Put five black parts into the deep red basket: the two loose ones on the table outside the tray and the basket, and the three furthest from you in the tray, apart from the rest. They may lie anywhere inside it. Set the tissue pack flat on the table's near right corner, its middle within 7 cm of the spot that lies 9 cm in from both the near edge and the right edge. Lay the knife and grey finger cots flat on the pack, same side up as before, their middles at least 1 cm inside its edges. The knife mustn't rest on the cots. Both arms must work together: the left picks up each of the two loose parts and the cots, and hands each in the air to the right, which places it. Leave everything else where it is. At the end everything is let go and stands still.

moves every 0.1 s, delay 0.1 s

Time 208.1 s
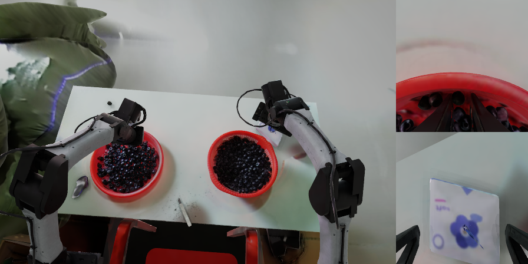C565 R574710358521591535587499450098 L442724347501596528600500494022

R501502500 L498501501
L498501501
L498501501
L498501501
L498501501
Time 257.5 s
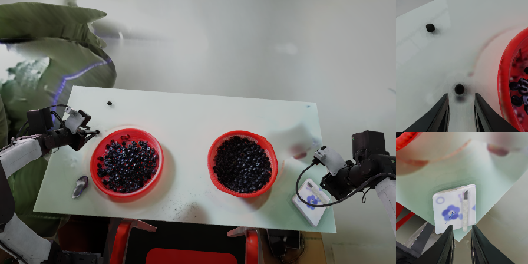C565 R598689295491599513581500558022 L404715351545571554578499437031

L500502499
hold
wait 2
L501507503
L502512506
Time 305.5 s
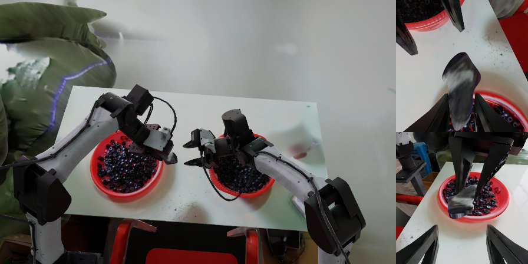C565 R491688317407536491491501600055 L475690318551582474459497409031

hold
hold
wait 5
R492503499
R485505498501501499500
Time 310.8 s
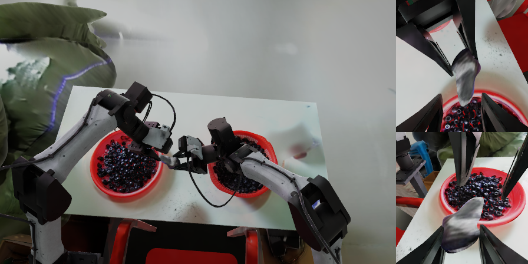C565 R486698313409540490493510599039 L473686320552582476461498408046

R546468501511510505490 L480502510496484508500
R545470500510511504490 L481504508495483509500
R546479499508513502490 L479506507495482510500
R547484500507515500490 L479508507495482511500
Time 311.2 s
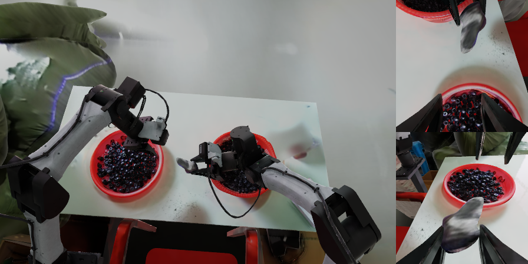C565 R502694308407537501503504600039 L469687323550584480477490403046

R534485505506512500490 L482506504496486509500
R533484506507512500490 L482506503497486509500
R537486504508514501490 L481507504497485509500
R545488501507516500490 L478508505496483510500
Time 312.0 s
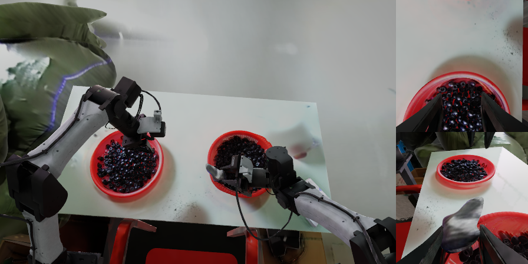C565 R524694301410539521523502597039 L464692327544589485503482402046

R533488504508512501490 L481505504498486509500
R533489504507512500490 L480505503497485509500
R538492502506513500490 L480505504497484509500
R546492499506515499490 L478507505496483510500
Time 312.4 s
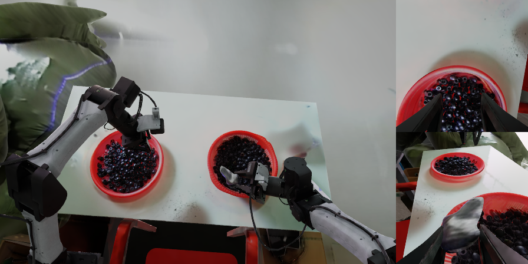C565 R533695299412538530532500595039 L462693328541590487515479403046

R534490502507512499490 L480505504497486509500
R533491501507512499490 L480507504497486509475
R538495499506513499490 L480508505497485510475
R546496497506514498490 L478510506496483511488
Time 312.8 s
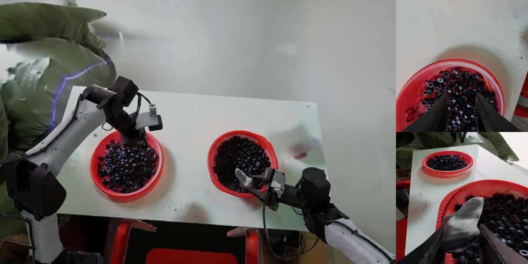C565 R544694296416537540543498590039 L459694330537592489528478407022

R533494500506510498490 L481509505497486510500
R532493498508509498490 L480511505496486510500
R536495495508509498490 L479513506495484510500
R544496491507511498490 L478514507495482511500
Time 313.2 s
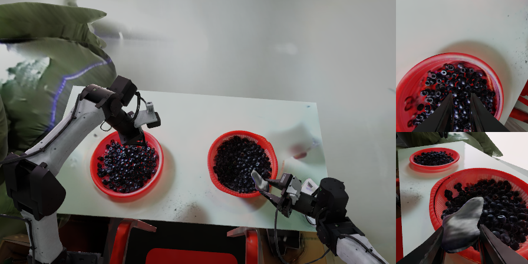C565 R556695294423538551555498584039 L456695332533594491541477412022

R530493495508507498490 L481511506496486510500
R529492495509506498490 L481509506496486510500
R534495493508507498490 L480509508496485510500
R541496490508509498490 L478510509496483511500
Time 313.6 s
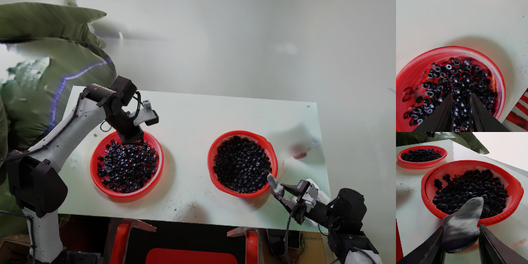C565 R568696291430538560564498576039 L454698333529595492553477418022

R528493493509505497490 L481509507497486509500
R527493493510504497490 L481509507497486510500
R532494491509506497490 L480509507497485510500
R540495490509508496490 L478510508496483511500
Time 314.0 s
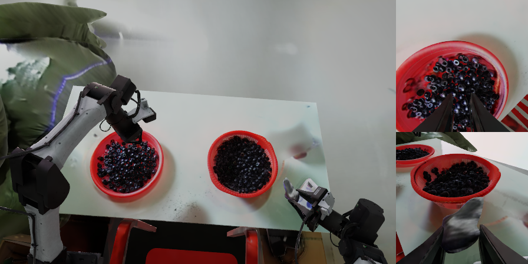C565 R579698287437538567573500568039 L451700335524597492564478427022

R527491494512503494490 L480508507497486510500
R528490497515502492490 L480508508497486510500
R534493497514504492490 L479509508496484511500
R541496497513506491490 L478510508496483512500
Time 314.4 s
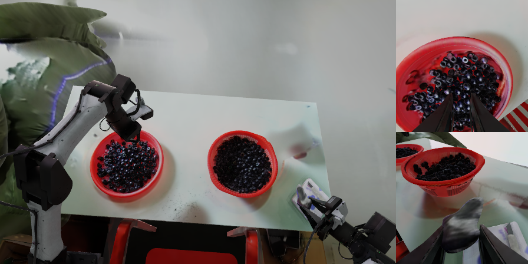C565 R588701282443538573580503561039 L448702337520598491574479436022

R533502501515503488490 L474513510495479513500
R525510504516500486490 L472513511495476514500
R515506505514499488490 L471514512494474515500
R507501502509499493490 L470514512494474516500
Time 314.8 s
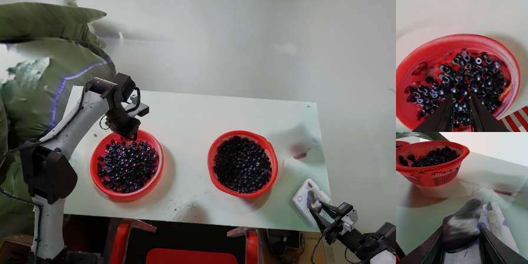C565 R596706281448536577582495558039 L444705340513598487587482454022

R503496501507499495490 L471516511495474516500
R504495501505500496490 L473516510497476515500
R504496501505500497490 L475513508498480513500
R504496501504501497490 L479512505498485511500
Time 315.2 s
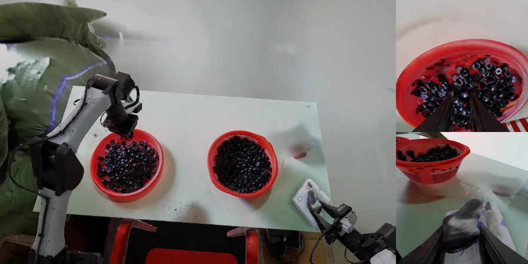C565 R596706281448535578581492558039 L439710343506599485596490475022

R503496501503500498490 L482512502498490509500
R502497501502500498490 L484512500498493508500
R502497501 L485512500498494508500
R502498501 L484513498497495508500
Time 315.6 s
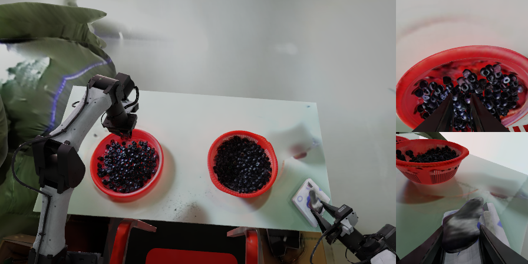C565 R596705281448534579581489558039 L438712344504599484598493483022

R502498501 L484515498497495508500
R501498501 L484513499497496507500
R501498501 L485511498498497507500
L485509499498497506500
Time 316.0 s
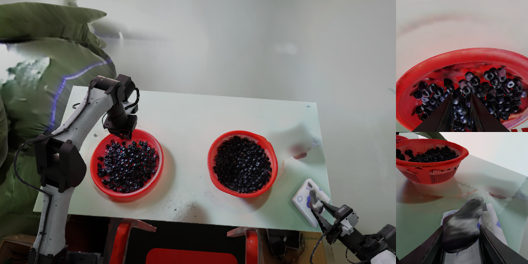C565 R596705281449534579581487558039 L437714344503598482599494486022

L486507499498498506500
L486507498498498506500
L487506499499498506500
L487505499499499506500
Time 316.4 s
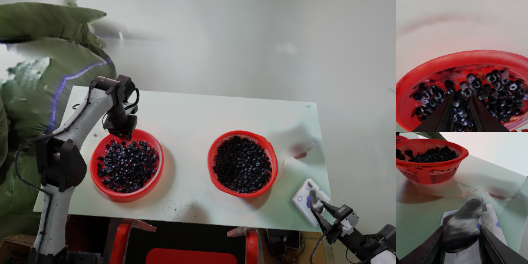C565 R596705281449534579581488558039 L436715344502598482599496487022

L488504498499499505500
L492504498499499504500
L495504497498500503500
L498502498
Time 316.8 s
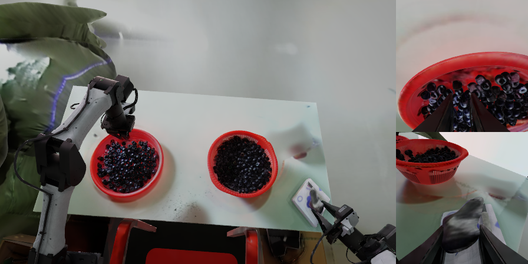C565 R596704282449534579581487558039 L434716344498598482599500488022

L500502499
hold
L502497501
L502497501
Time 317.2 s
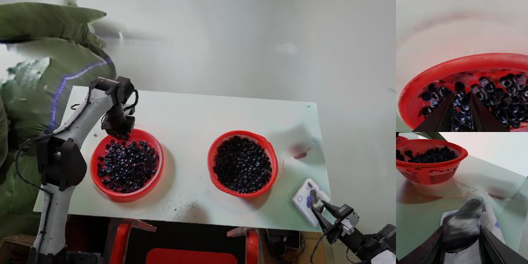C565 R597704282449534579581488558039 L433717344497598481599500487022

L502497501
L502498502
L502498502
L502498502
L502498501
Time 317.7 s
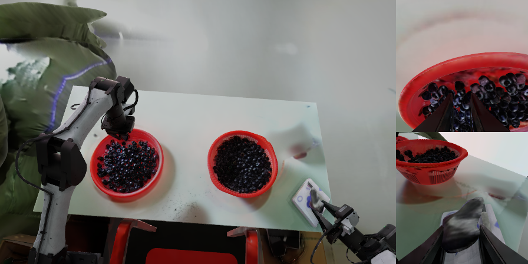C565 R597704282449534579581488558039 L434716344497598481599500487022

hold
hold
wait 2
R499512499500498500490 L500501499500496499500
R498522498500496500490 L499503499500493499500
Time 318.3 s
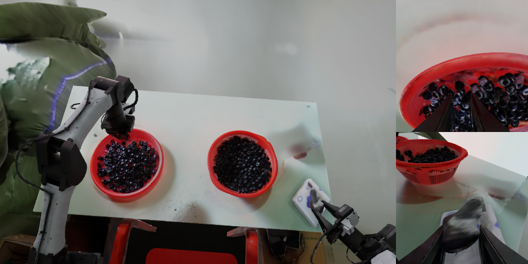C565 R597705282448534579581488558039 L434716344498598482599500488022

R497524497500496499490 L498505497500487500500
R497520497501497498490 L496506495499482500500
R497512497502499498490 L495504495500478499500
R495509495 L495500497501476499500
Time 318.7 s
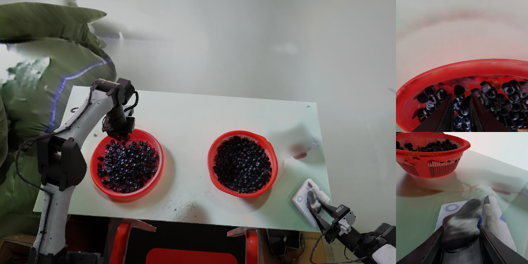C565 R597711282446534577579488560039 L433721343498598480600502500022

R493506494500499501514 L496494497501479498500
R492506494499499501513 L498487499503482498500
R493506494499500501509 L499485500503488498500
R493506494 L499486499503492498500
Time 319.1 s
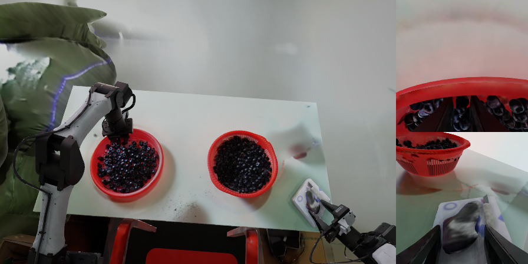C565 R597711282446534577579487560050 L432723343500598479599503516022

R496495493 L500491498503495498500
R500482493498500500500 L500496497502496498500
R505471499496501494500 L500498496502496498500
R511466507494501486500 L500500494501497498500
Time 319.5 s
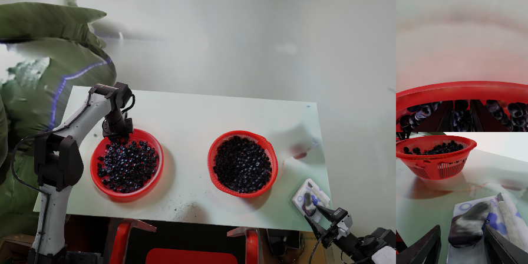C565 R594707278445535575579495561050 L432724343501598481598503518022

R509466509487502485500 L500501494500497498500
R504471508480504489500 L500501494499498498500
R505482507482506493500 L500501494499498498500
R506486505483507495500 L500501494499498498500
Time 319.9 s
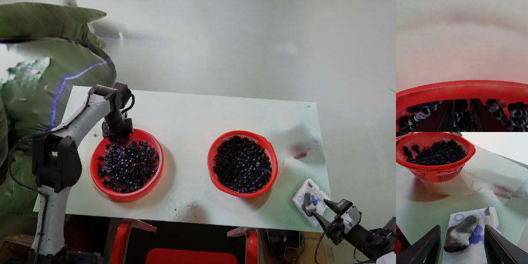C565 R594697281450552569578492562050 L432724343501598482598502519021

R505488504483507496500 L500502494499498498500
R505484505486506494500 L500502494499498498500
R506484506489505493500 L499502494499498498500
R506487505492505494500 L500502494498498498500
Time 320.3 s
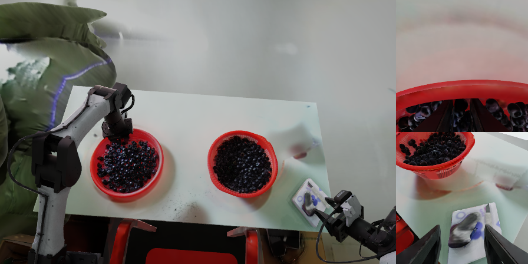C565 R594694281453562563580499561050 L432724343501599483598502519021

R505488505493504495500 L499502494498498498500
R504487504494504495500 L500502494498498498500
R504486505494503495500 L500502494
R504486505494503495500 L499502494
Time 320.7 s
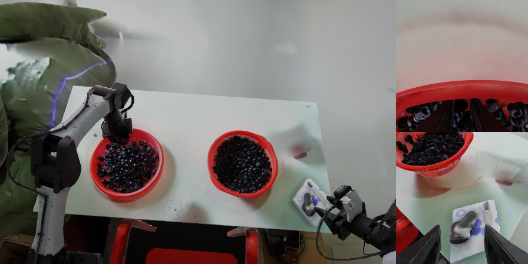C565 R594691281456568559581501559050 L432724343502599483598501519021

R504488504496503496500 L499502494
R504492504498503497500 L499502494
R503494503499502497500 L500502496
R502493503 L500502495
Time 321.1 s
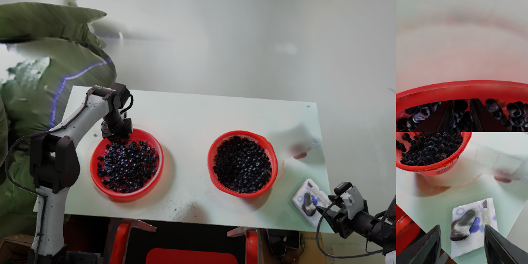C565 R594690281458571556582502558050 L432724343504599483598500520021

R502493504 L500502496
R503492504 L500502496
R502494503 L500502496
R501496502 L500502496
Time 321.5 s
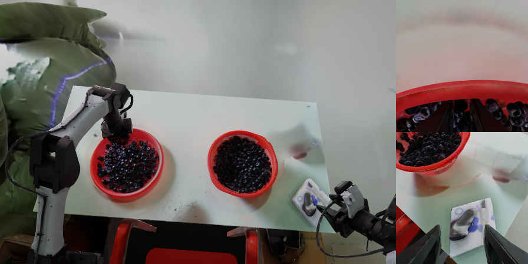C565 R595689282460572557582500557050 L432724343504599484598500520021

R500498500 L500502496
L500502496
L500502496
L500502496
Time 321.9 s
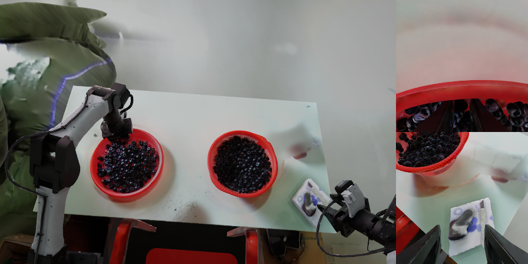C565 R595689282460572557582500557050 L432724343504599484598500520021

L500502496
L500502496
L500502496499499501485
L500502496499499501485
L499502497499499501495
L499502498
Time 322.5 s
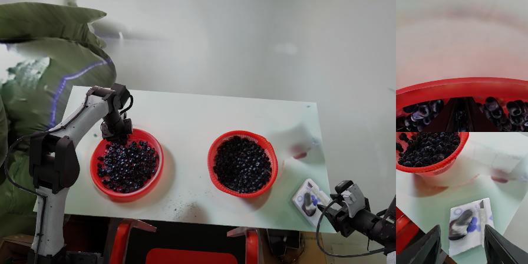C565 R595689282460572557582500557050 L432724342504598483598499521012

L499502499
L499502499
L499502499
L499502499
L499502499
L499502499
L498502499
L499502499
L499502499
L498489499
L499476499
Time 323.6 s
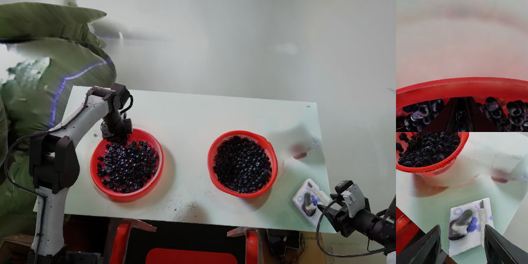C565 R595689282460572557582500557050 L432724342504598482598500522012

L501456502501502501490
L504439503503503500490
L519447508510507498490
L531458508515511496490
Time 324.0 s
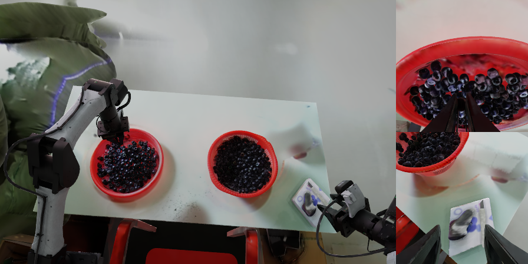C565 R595689282460572557582500557050 L432712340503597478598502521012

L540464500515515496490
L545464496515516495490
L544467495515517495490
L541471494514516495490
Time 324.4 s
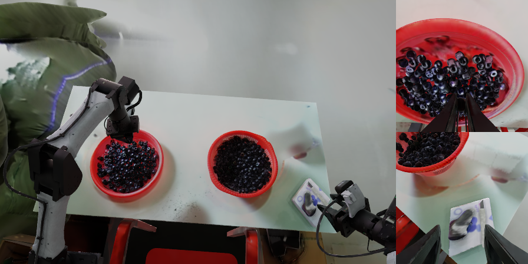C565 R595689282460572557582500557050 L445706337504599487600497508012

L541473493513517495490
L541472493513517495490
L541471494514517495490
L541471493514517495490
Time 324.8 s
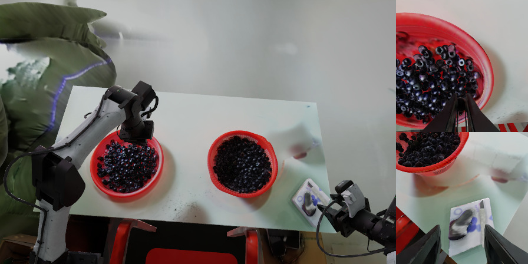C565 R595689282460572557582500557050 L459704333507600494599492492012

L542470493515517495490
L541470493515516495490
L541471493514516495490
L540471493514517495490
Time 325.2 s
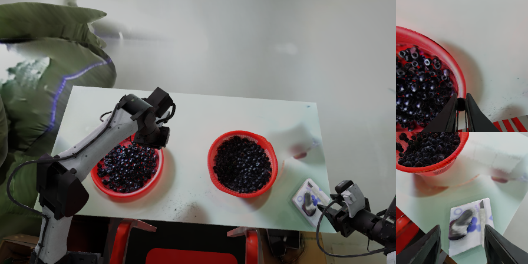C565 R595689282460572557582500557050 L472700328513599501596488476012

L540470495515516495490
L542468496517517494490
L544466497518517493490
L543465498518516493490
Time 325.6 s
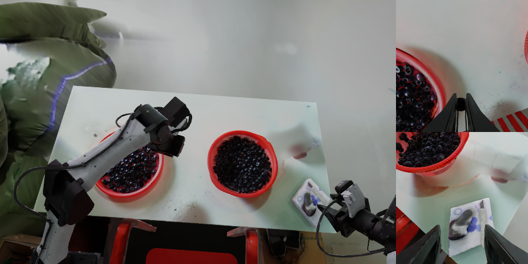C565 R595689282460572557582500557050 L487700322518598507590486458012

L543464498518516494490
L545464499518516493490
L544468500518516493490
L544476498516516494490
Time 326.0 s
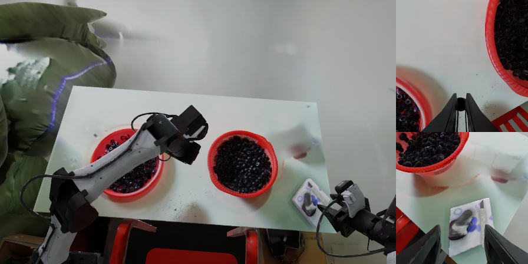C565 R595689282460572557582500557050 L498694319526596514582486445012

L545482497516517495490
L545486498515516496490
L545494496515516497490
L545498496515516497490
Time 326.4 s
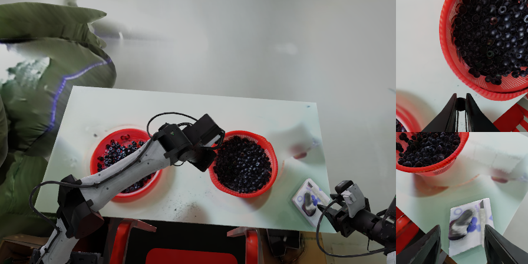C565 R595689282460572557582500557050 L512692315534592519571487431012

L544498496515516497490
L544499496514516497490
L545500496515516496490
L543501496514515496490
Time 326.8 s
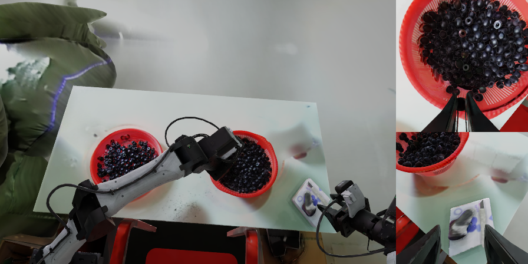C565 R595689282460572557582500557050 L525695311542588521559491420012

L535506498512512497490
L527508502511509498490
L520508505509506498490
L514507505508505499490
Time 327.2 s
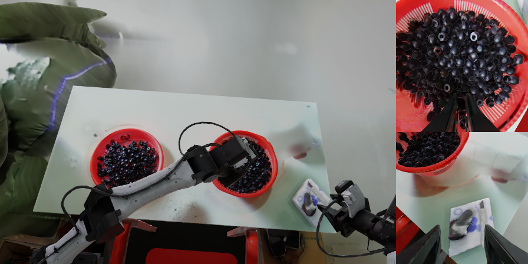C565 R595689282460572557582500557050 L533700309547585523551495414012

L510508503506503500490
L507511502505503501490
L506513502504502502490
L505514502504502502490
